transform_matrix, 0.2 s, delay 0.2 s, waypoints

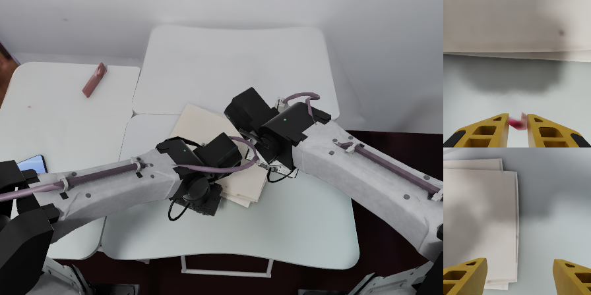R 294 -113 136, 39 -17 -91, -36 -93 2, 51. L 217 45 51, 12 -5 -99, -35 -94 0, 13. Camera -1 -7 713, 48 1 -88, 3 -100 0
right matrix: 0.846 -0.364 0.390 0.294 -0.323 -0.931 -0.169 -0.113 0.424 0.017 -0.905 0.136; gripper: 0.051
left matrix: 0.929 -0.349 0.122 0.217 -0.346 -0.937 -0.047 0.045 0.131 0.001 -0.991 0.051; gripper: 0.013

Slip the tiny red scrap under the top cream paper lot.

right matrix: 0.849 -0.357 0.390 0.313 -0.318 -0.934 -0.163 -0.118 0.422 0.014 -0.906 0.109; gripper: 0.038
left matrix: 0.931 -0.345 0.120 0.217 -0.342 -0.939 -0.042 0.045 0.127 -0.002 -0.992 0.051; gripper: 0.007
